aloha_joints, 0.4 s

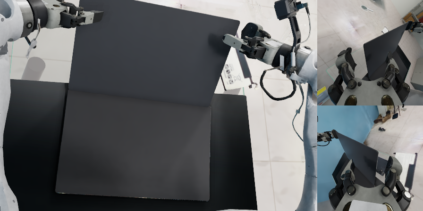R joints -68 -74 96 -94 -37 -22 66, 525 -191 188, 61 64 -46, 47 -76 -44, 91. L joints 58 -80 -93 -78 38 -34 -67, 553 156 188, 50 -73 -47, -58 -68 44, 90. Camera 140 205 865, 28 -28 -92, -4 -96 28
[1.020, -1.390, -1.629, -1.369, 0.667, -0.594, -1.162, 0.75, -1.194, -1.284, 1.672, -1.643, -0.642, -0.376, 1.148, 0.75]

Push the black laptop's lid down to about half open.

[0.962, -1.412, -1.606, -1.245, 0.627, -0.688, -1.134, 0.60, -1.134, -1.298, 1.639, -1.529, -0.594, -0.465, 1.132, 0.60]
